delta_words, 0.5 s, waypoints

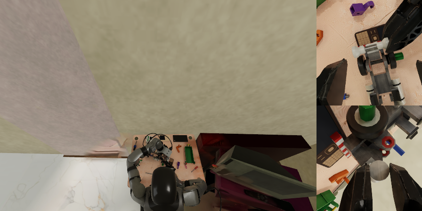R 99 1071 294, -19 53 83, -68 -67 28, 19. L 82 1000 324, 43 87 -25, -59 7 -80, 69. Camera 1145, 2 77 64, 100 -2 0

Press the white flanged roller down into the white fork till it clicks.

R right 2 down 14 near 2 tipnear 1 close 19 L right 0 open 1
